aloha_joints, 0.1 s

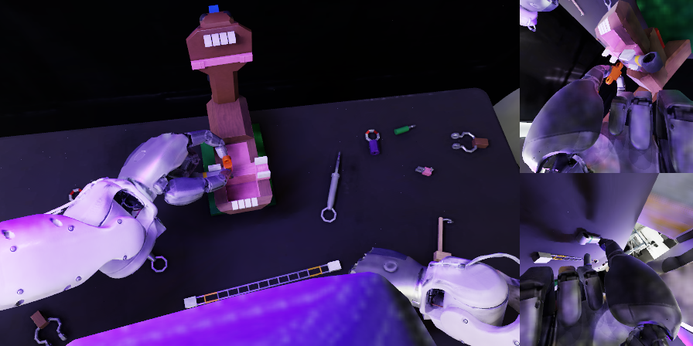R joints 13 -69 41 113 -115 -2 15, 252 -130 40, -22 49 -84, -91 -41 0, 32, tips -49 -71 195, -47 -115 200, -27 -77 97, -7 -80 92, 12 -87 82. L joints 107 -39 -46 101 -43 -42 2, 480 28 184, 11 -77 -62, 99 12 2, 18, tips -45 78 187, -44 111 194, -27 81 96, -7 82 90, 12 88 79. Camera 173 13 798, 42 -6 -91, -13 -99 0
[1.867, -0.686, -0.797, 1.768, -0.745, -0.729, 0.034, 0.19, -0.045, 0.078, 0.187, -0.044, 0.111, 0.194, -0.027, 0.081, 0.096, -0.007, 0.082, 0.090, 0.012, 0.088, 0.079, 0.223, -1.209, 0.715, 1.967, -2.012, -0.027, 0.254, 0.34, -0.049, -0.071, 0.195, -0.047, -0.115, 0.200, -0.027, -0.077, 0.097, -0.007, -0.080, 0.092, 0.012, -0.087, 0.082]

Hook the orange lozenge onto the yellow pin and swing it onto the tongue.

[1.857, -0.679, -0.798, 1.762, -0.748, -0.738, 0.037, 0.02, -0.045, 0.078, 0.187, -0.044, 0.111, 0.194, -0.027, 0.081, 0.096, -0.007, 0.082, 0.090, 0.012, 0.088, 0.079, 0.223, -1.209, 0.715, 1.967, -2.012, -0.027, 0.254, 0.36, -0.049, -0.072, 0.195, -0.046, -0.114, 0.200, -0.027, -0.077, 0.097, -0.007, -0.080, 0.092, 0.012, -0.087, 0.082]
